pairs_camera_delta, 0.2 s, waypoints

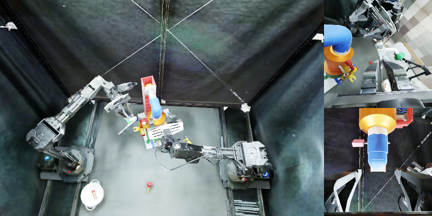R -11 34 904, -28 -55 79, -95 25 -17, 61. L -137 51 896, 65 76 0, -38 32 -87, 9. Camera 1226, 4 -44 -90

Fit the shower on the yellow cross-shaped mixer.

R: position x=+0 y=+0 z=+0 rotation rx=+0.2 ry=+0.0 rz=+0.0 grip=+1 | L: position x=+7 y=-27 z=+3 rotation rx=+5.1 ry=+18.2 rz=-0.4 grip=-9
